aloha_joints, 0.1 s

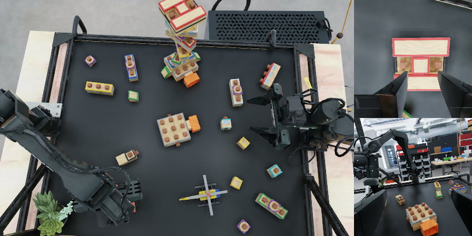R joints -14 9 0 14 -15 10, 17 -211 209, -1 99 10, 99 3 -15, 80. L joints -37 105 78 -56 6 39, -233 180 86, -16 -4 -99, -23 97 0, 37. Camera -223 -13 959, 28 2 -96, 5 -100 0
[-0.643, 1.839, 1.362, -0.970, 0.097, 0.674, 0.46, -0.245, 0.154, 0.002, 0.251, -0.266, 0.179, 1.00]

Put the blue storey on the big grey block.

[-0.641, 1.824, 1.400, -1.019, 0.100, 0.679, 0.46, -0.245, 0.154, 0.002, 0.251, -0.266, 0.179, 1.00]
